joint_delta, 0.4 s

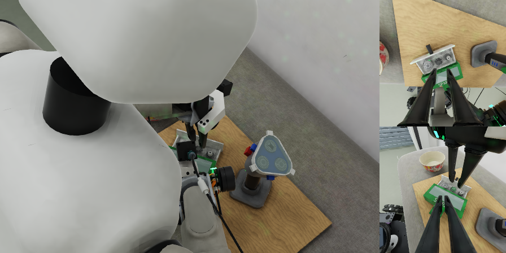R joints -27 -10 62 14 13 2 11, 204 78 75, 42 78 -47, 88 -47 0, 0. L joints -34 12 -29 12 -29 38 81, 257 106 68, 5 -12 -99, 17 -98 12, 17. Camera -46 -261 819, 34 44 -83, 79 -61 0

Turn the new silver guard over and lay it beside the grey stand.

L495514482507498488500499
